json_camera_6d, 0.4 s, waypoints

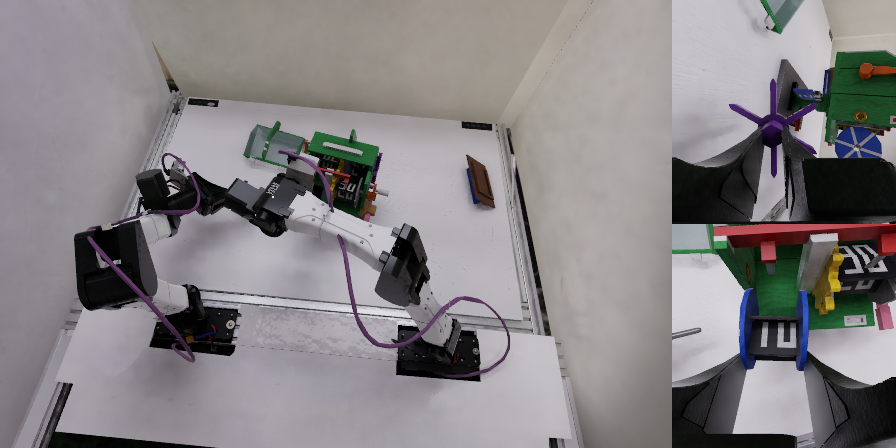R -78 -46 842, 26 -39 88, 94 32 -14, 52. L -288 -81 955, 61 -45 65, 44 -49 -75, 18. Camera 922, 2 -47 -88
{"right": {"position": [-0.078, -0.046, 0.842], "rotation": [0.232, -0.860, -0.454, 0.936, 0.325, -0.136], "gripper": 0.052}, "left": {"position": [-0.288, -0.081, 0.955], "rotation": [-0.658, -0.746, 0.102, 0.438, -0.490, -0.754], "gripper": 0.018}}

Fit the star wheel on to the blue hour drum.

{"right": {"position": [-0.076, -0.044, 0.843], "rotation": [0.216, -0.867, -0.449, 0.936, 0.314, -0.157], "gripper": 0.011}, "left": {"position": [-0.225, -0.143, 0.923], "rotation": [-0.521, -0.650, 0.554, 0.144, -0.707, -0.693], "gripper": 0.000}}
